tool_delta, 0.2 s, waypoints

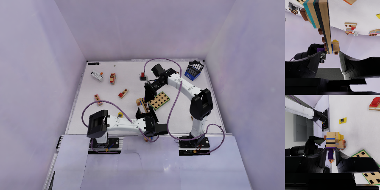R 5 757 413, -80 49 -36, 4 64 77, 31. L -2 771 359, -6 52 85, -93 29 -24, 63. Camera 953, -2 86 51, 100 2 0

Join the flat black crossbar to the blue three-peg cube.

R508487501505503496469 L503493512505500499499
